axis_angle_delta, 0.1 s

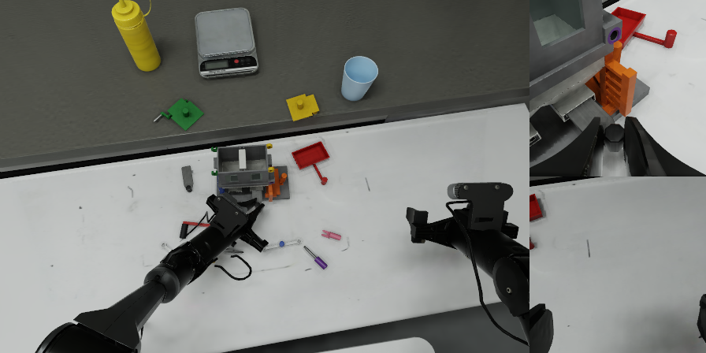R 287 -335 199, 60 -8 -80, -14 -99 0, 98. L 395 -12 54, 56 -66 -50, -76 -64 -1, 13. Camera 161 1 794, 38 -5 -92, -14 -99 0

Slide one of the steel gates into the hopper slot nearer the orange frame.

right position: 0.0 0.0 0.0; gripper: 9.9
left position: 0.7 -0.1 0.1; rotation: -0.43 0.81 0.39 0.4; gripper: 0.0
